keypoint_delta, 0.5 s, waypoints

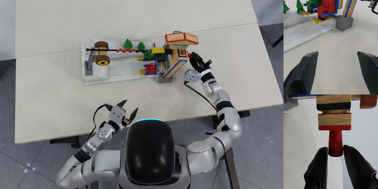R 212 922 467, -45 7 89, 27 -94 21, 21. L -46 935 254, 57 27 78, 81 -3 -58, 52. Camera 1013, 0 95 31, 100 0 0

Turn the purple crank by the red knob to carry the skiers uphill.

R497500501502483503494510496 L500500500504500497496500502
